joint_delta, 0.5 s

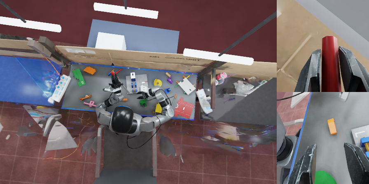R joints -38 -51 26 -14 37 42 78, 200 -48 114, -32 81 -50, 93 15 -34, 32. L joints -25 30 -39 -34 -22 -25 65, 299 131 279, 82 28 50, -9 -80 60, 19. Camera 55 -72 1270, 15 2 -99, 15 -99 0

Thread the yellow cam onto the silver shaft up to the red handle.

R544519449651648448520501 L500500500500500500500481
